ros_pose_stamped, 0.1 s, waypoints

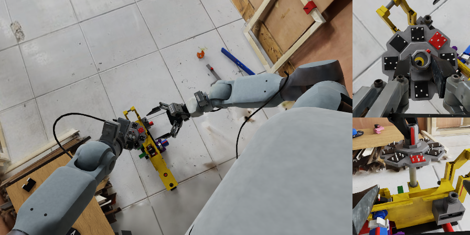R 389 -149 134, 52 80 -29, 84 -54 0, 101. L 423 -78 178, 17 -48 -86, -94 -33 0, 22. Camera 124 44 1181, 19 -26 -95, -80 -60 0
right_pose: {position: {x: 0.3889, y: -0.1487, z: 0.1343}, orientation: {x: -0.706, y: -0.385, z: -0.522, w: 0.285}}
right_gripper: {position: 0.1009}
left_pose: {position: {x: 0.4235, y: -0.0776, z: 0.1782}, orientation: {x: 0.789, y: -0.557, z: 0.212, w: 0.151}}
left_gripper: {position: 0.0222}

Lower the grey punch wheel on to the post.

right_pose: {position: {x: 0.3882, y: -0.1478, z: 0.1344}, orientation: {x: -0.705, y: -0.388, z: -0.522, w: 0.284}}
right_gripper: {position: 0.1014}
left_pose: {position: {x: 0.4235, y: -0.0765, z: 0.1681}, orientation: {x: 0.788, y: -0.558, z: 0.210, w: 0.149}}
left_gripper: {position: 0.0000}
